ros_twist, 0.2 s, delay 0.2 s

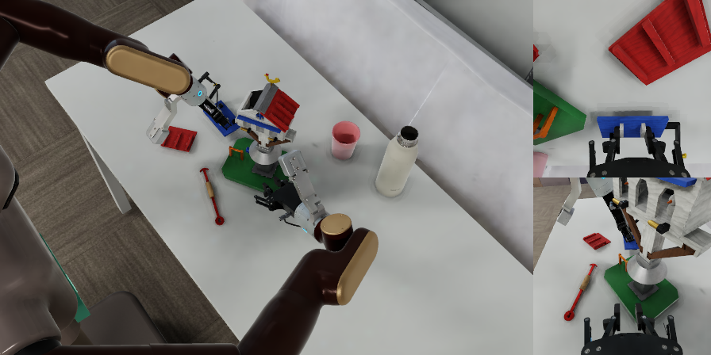R 531 -42 100, 5 87 -48, 100 -7 -2, 22. L 565 221 41, 42 0 -91, 1 100 1, 35. Camera 154 -519 1218, 30 39 -87, 80 -60 0

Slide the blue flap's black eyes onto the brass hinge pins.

right_twist: {linear: {x: 0.000, y: 0.000, z: 0.000}, angular: {x: 0.00, y: 0.00, z: 0.00}}
right_gripper: {position: 0.023}
left_twist: {linear: {x: -0.082, y: -0.061, z: 0.051}, angular: {x: -0.01, y: 0.02, z: 0.09}}
left_gripper: {position: 0.000}
